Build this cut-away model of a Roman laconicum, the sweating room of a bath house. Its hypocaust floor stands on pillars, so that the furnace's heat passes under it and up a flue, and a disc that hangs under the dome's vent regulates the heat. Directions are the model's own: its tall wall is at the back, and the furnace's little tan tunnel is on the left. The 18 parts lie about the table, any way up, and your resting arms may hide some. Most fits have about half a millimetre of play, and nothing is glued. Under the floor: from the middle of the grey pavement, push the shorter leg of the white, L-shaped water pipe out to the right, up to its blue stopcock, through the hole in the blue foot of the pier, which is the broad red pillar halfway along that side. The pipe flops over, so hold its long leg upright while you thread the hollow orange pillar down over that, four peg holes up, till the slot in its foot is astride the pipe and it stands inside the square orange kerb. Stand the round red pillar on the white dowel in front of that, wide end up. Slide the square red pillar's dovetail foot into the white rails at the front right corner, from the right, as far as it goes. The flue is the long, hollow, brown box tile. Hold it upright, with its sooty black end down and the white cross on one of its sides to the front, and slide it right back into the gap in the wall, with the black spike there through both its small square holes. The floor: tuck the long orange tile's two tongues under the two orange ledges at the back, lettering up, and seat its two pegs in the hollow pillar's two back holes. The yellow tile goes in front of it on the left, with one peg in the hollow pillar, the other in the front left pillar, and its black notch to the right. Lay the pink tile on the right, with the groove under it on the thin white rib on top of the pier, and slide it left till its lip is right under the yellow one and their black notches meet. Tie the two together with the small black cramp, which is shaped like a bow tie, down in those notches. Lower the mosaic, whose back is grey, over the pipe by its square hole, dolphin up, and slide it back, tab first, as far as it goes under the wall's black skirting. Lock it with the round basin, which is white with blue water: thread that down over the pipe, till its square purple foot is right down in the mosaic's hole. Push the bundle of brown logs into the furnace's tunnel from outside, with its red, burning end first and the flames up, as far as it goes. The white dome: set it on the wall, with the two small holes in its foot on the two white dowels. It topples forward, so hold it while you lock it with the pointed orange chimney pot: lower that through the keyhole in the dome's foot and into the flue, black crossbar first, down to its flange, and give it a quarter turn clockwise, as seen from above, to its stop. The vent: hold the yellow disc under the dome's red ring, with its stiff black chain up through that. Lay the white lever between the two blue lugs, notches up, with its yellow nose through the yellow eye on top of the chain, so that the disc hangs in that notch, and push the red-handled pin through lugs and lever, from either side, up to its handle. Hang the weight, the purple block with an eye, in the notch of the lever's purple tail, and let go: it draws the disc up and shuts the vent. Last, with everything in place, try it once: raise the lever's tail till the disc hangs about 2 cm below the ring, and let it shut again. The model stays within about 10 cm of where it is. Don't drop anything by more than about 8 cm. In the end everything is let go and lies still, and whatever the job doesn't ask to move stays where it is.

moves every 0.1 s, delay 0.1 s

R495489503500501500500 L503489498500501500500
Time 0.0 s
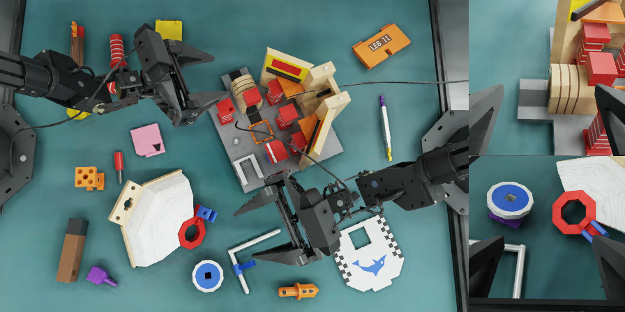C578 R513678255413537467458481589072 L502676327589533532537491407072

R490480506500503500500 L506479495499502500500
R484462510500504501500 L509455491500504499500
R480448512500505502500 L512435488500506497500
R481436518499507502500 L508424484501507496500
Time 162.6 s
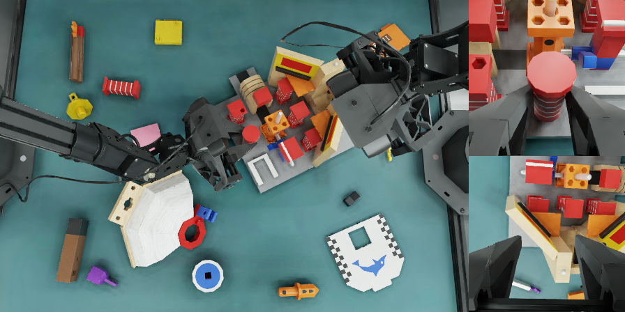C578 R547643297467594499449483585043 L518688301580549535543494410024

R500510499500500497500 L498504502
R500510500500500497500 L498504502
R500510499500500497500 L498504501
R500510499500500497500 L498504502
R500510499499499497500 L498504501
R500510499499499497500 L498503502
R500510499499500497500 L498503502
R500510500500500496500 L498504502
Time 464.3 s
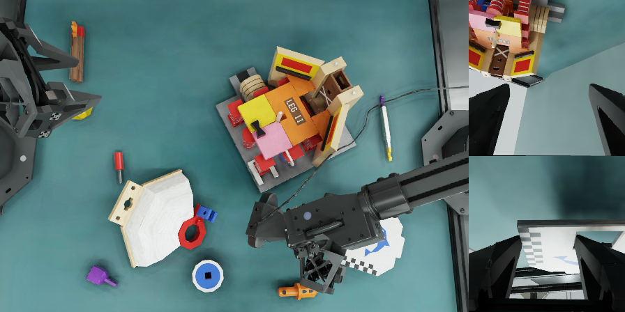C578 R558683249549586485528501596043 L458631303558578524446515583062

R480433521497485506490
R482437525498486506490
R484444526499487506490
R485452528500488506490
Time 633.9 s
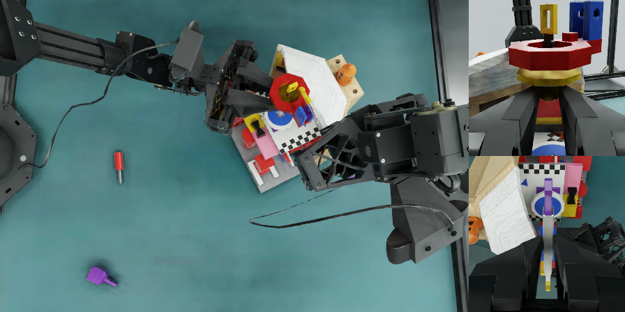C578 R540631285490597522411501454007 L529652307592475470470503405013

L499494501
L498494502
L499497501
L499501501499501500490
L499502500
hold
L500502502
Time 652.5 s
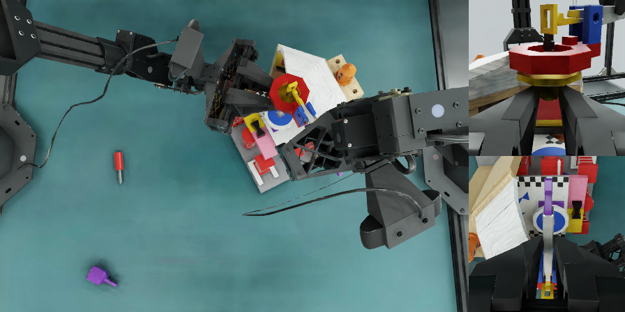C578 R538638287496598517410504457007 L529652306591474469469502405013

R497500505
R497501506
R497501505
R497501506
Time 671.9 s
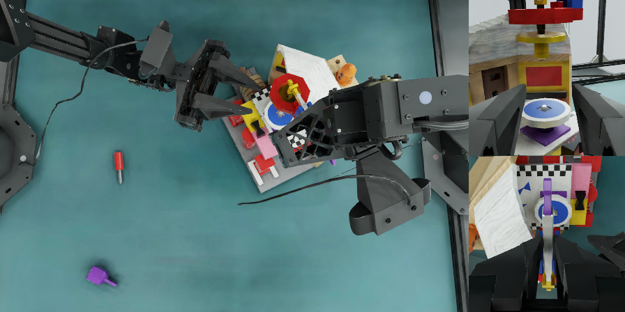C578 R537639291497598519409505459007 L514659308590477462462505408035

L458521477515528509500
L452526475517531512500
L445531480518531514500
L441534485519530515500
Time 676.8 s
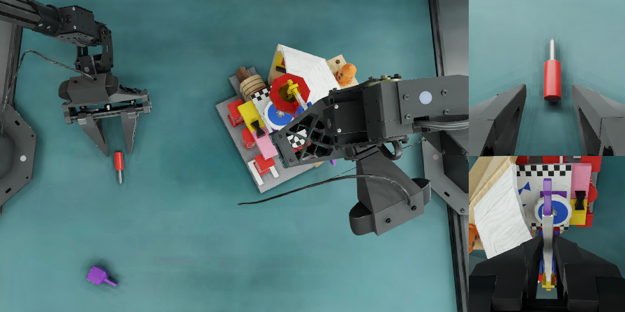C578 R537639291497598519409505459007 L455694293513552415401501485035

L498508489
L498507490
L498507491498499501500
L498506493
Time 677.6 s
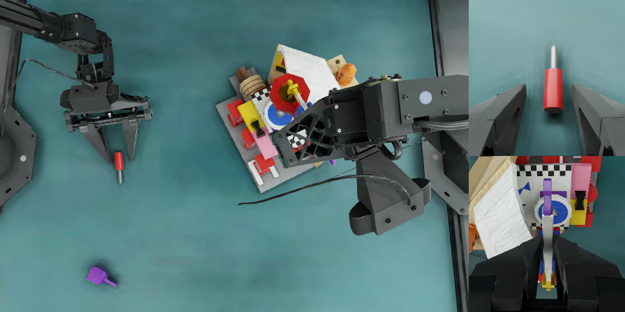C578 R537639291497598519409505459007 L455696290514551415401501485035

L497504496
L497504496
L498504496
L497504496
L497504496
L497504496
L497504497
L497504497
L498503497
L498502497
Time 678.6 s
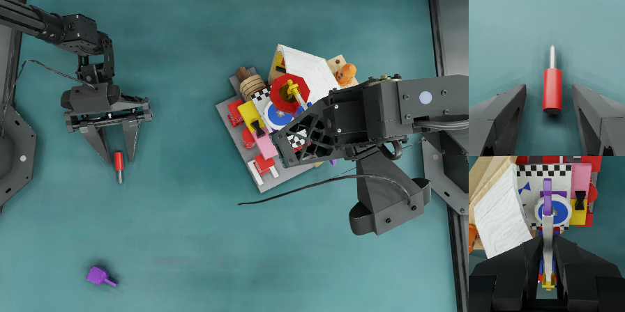C578 R537639291497598519409505459007 L455696290514551415401501484035

L498502497
L497502497
L497503497
L497502497
L498502497
L498503497
L498502498
L498503497
L498502497
L498502497
L498502497499501502465
L498503497499501502465
L498502497499501502479
L498502498499500501488
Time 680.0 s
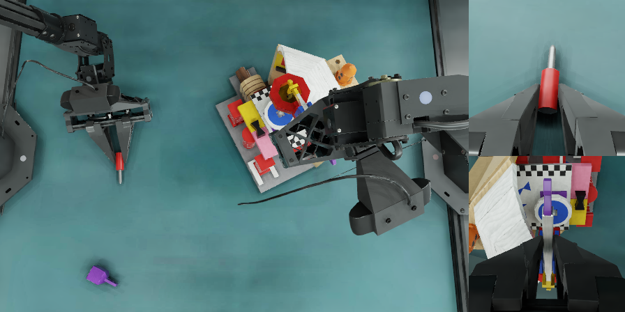C578 R537639291497598519409505459007 L455696290514551415401501485013

L498502498499500502488
L498502498499500502488
L499492498
L499482499
L505473497499498501490
L509470495498495500490
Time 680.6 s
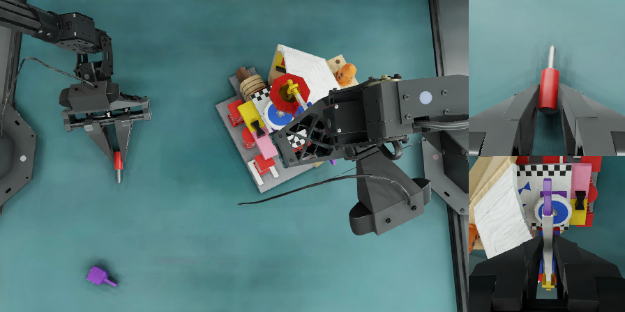C578 R537639291497598519409505459007 L455692290514551415401499483013

L525469488493487502490
L540468481488480505490
L551466477482475507490
L556464477479472507490
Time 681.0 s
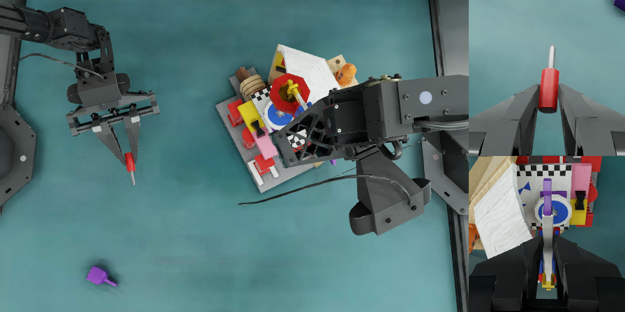C578 R537639291497598519409505459007 L467681285530542414408490463013

L556463481476471508490
L554462483475472509490
L550461487473474509490
L546461490472475508490
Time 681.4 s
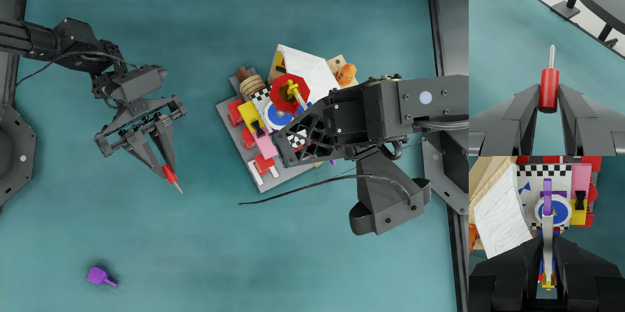C578 R537639291497598519409505459007 L486669279555522420428464440013

L542462493470477508490
L538462495469478508490
L534463499467479508490
L531465501467481508490
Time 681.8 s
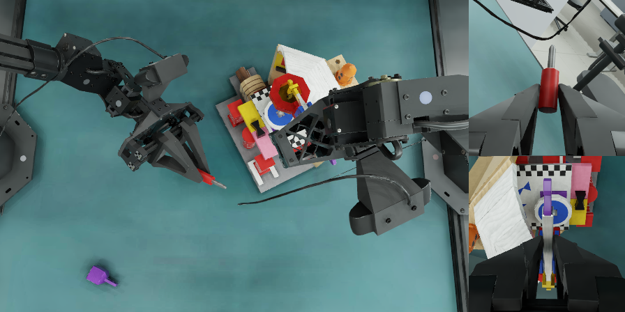C578 R537639291497598519409505459007 L500657277575502434452434443013

L527467504466483507490
L524469505465484507490
L520471507465485506490
L518473508465486505490
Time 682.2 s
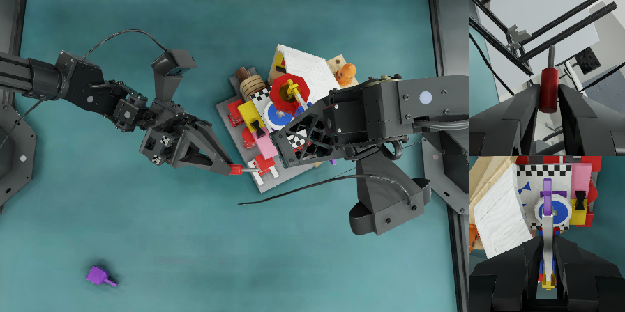C578 R537639291497598519409505459007 L509647279588487454470410469013

L514477509464487505490
L511479510464487504490
L508483511463488504490
L506485510463489503490
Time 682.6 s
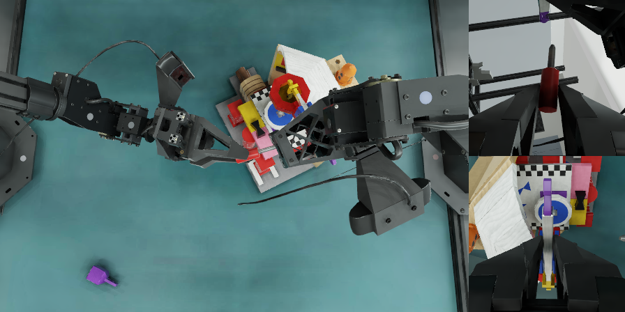C578 R537639291497598519409505459007 L514641283595478478480403509013

L505489510468491502490
L504492510473492501490
L509493509481495500490
L513492509488497499490
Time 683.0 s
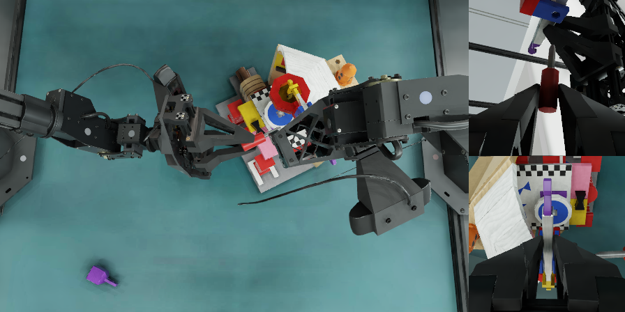C578 R537639291497598519409505459007 L515640288597478497481410540013

L512493505494499499490
L508496501
L505498500
L504499498
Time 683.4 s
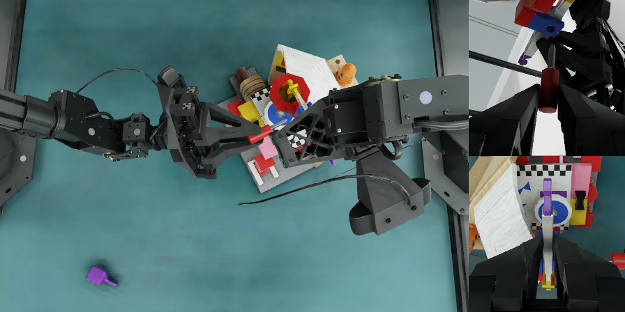C578 R537639291497598519409505459007 L517639289597478500480413544013

L504497499
L504497499
L504497499
L504497499
L504497499
L505497499
L504497499
L504497498
L504497498
L504498499
L504497498
L504498499
L504498499
L504498499
L504498498
L504497498
L504499499
L504497499
L504497499
L504497498
L504498498
L507498500500502499490
L509498502500503499490
L508499503
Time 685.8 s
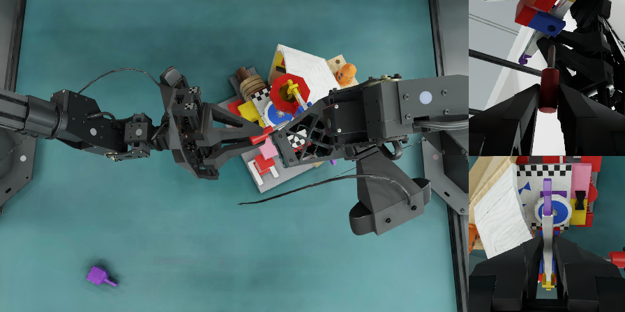C578 R537639291497598519409505459007 L518639288597477498480413545013

L508499505501502500490
L509500505501503501490
L508499504500503500490
L506499503
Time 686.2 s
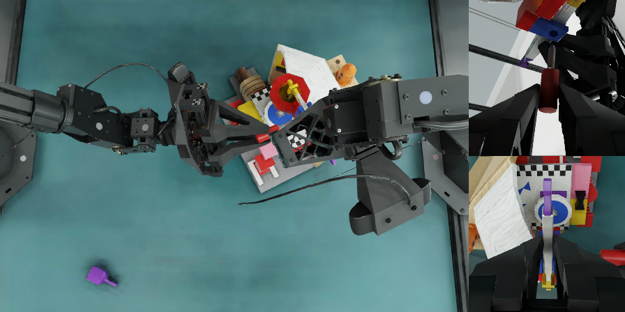C578 R537639291497598519409505459007 L520639290597478495482413546013

L504498503
L503498501
L502498502
L502500501
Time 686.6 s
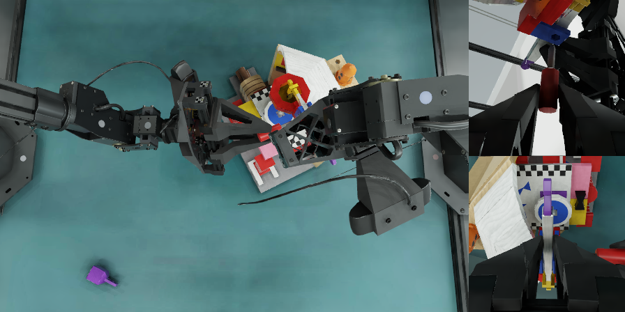C578 R537639291497598519409505459007 L520639290597478494483413546013

L501502502501500501490
L501502502
L501501503
L500500503
L500500503
hold
hold
L500499502
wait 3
L500498503500499499490
L500495506499498498490
L500495505
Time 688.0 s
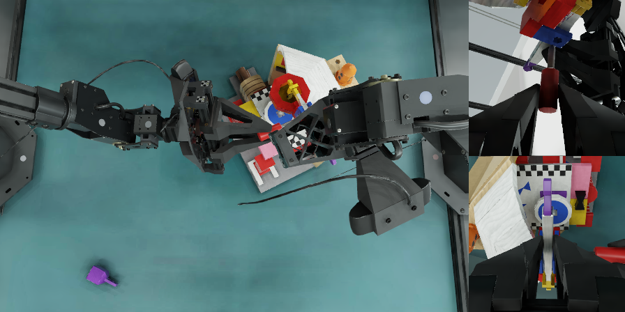C578 R537639291497598519409505459007 L520639290598479495483413546013

L500496503
L500497501
L500497500
L500498500
L500499500
hold
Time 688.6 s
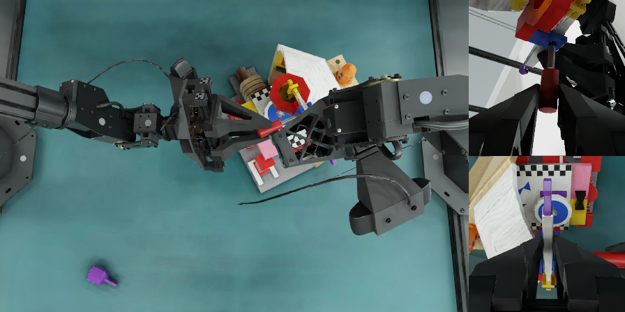C578 R537639291497598519409505459007 L520639291597478496482413546013

hold
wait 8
L503498499
L504495498
L506494498
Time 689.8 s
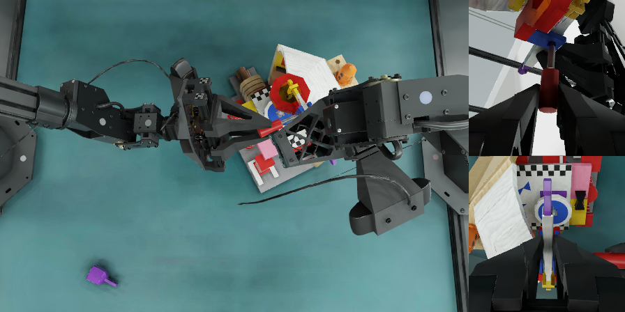C578 R537639291497598519409505459007 L521639291597477496482413546013

L506495500501500500490
L506497502
L506497502501500501490
L506498502
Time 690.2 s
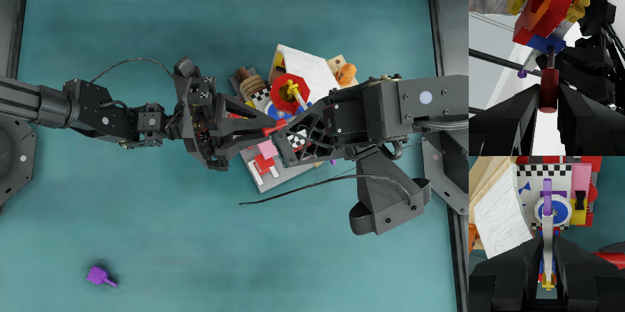C578 R537639291497598519409505459007 L522639292598479496483413546013

L506497503
L506497503
L506498503
L506497503
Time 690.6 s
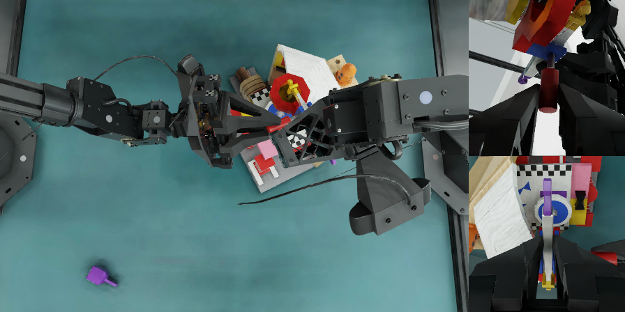C578 R537639291497598519409505459007 L524639292598479496483412545013

L505498503
L500500500
L500500500
hold
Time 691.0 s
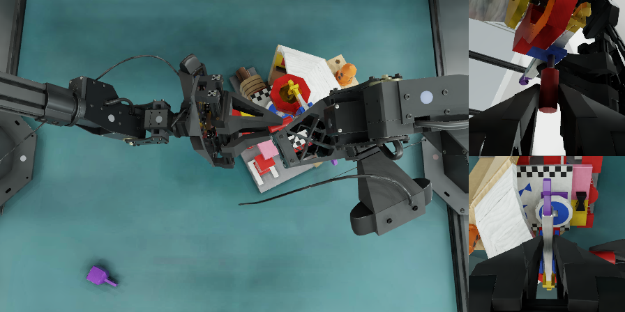C578 R537638291497598518409505459007 L524639292598479496483412545013

hold
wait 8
L502501502
L505502503
L505503503
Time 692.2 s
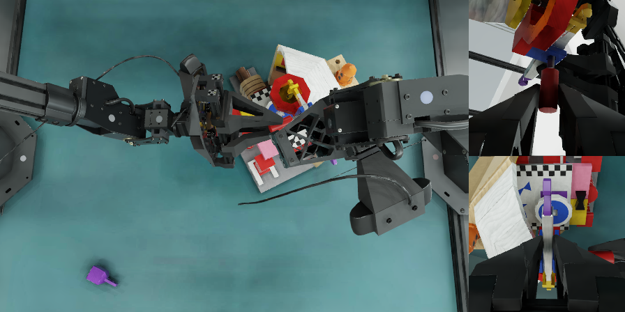C578 R537638291497598519409505459007 L525639293598479496483413545013

L505503503
L505502503
L505501502
L506502503
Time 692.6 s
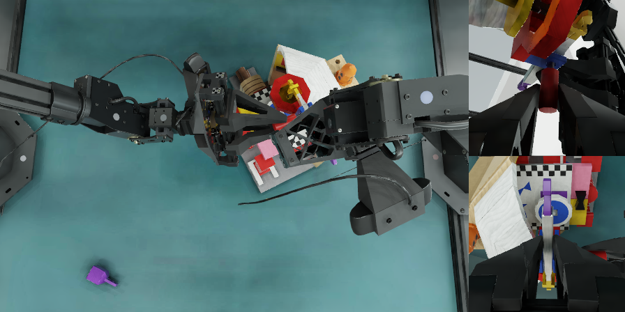C578 R537638291497598519409505459007 L526639293598478496482413545013

L506501504
L506502503
L504501503
L503502503
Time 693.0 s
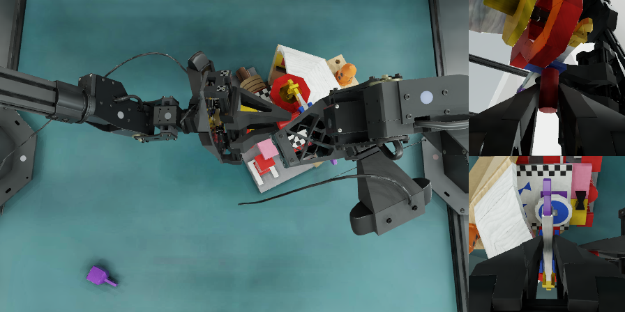C578 R537638291497598519409505459007 L527639294597478496482413545013

L500500500500500500490
L500500500
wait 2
R500500500500499500524
R500501500500499500524
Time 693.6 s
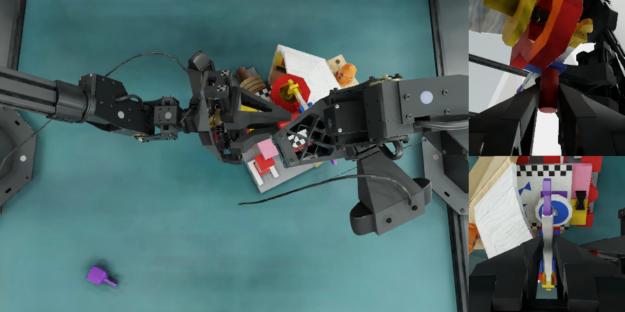C578 R537638291497598519409505459013 L527639294597478496482413545013

R500500500500500500517
hold
hold
hold
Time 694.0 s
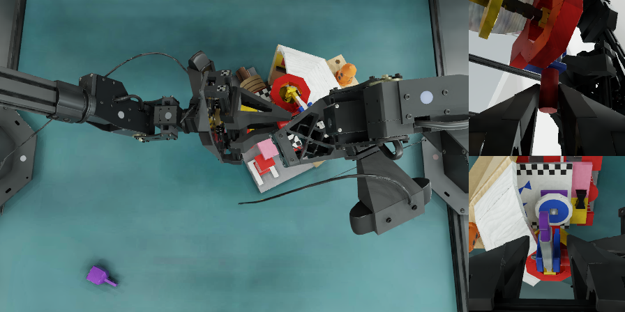C578 R537638291497598519409505459030 L527639294597478496482413545013

hold
L500500501500500500514
L500501501500500500512
L500501500500500500508
hold
L500497497
